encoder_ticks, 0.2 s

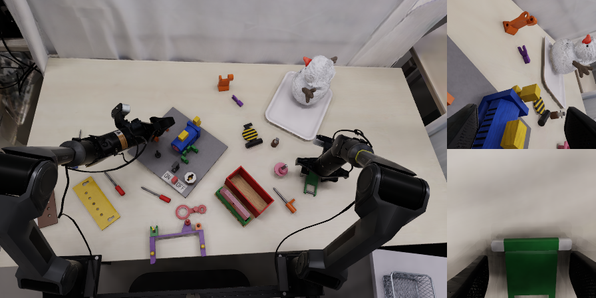R joints -18 111 -52 1 37 -3, 290 -396 17, 0 0 -100, -27 -96 0, 64. L joints -12 113 -45 54 -51 -86, 406 92 121, 58 -73 -37, -18 -55 81, 69. Camera -3 0 859, 41 -11 -91, -2 -99 11
1846,3308,1451,2055,2470,2017,64,1917,3333,1539,2665,1469,1073,69

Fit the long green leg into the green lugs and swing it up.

1847,3306,1463,2049,2457,2026,65,1917,3333,1539,2665,1469,1073,69
